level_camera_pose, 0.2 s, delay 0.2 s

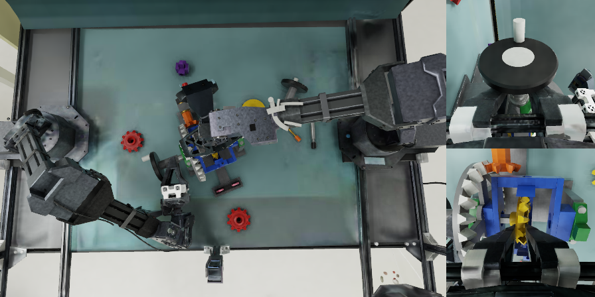R -21 670 121, -11 99 1, 92 10 39, 13. L -120 706 81, -11 -7 99, 1 -100 -7, 21. Camera 797, 2 99 16, 100 -2 0
R495667280489599501592510539013 L470676270489493599501400493021

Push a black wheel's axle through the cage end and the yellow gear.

R495667280489599501592510539000 L473677271491493599501400493017
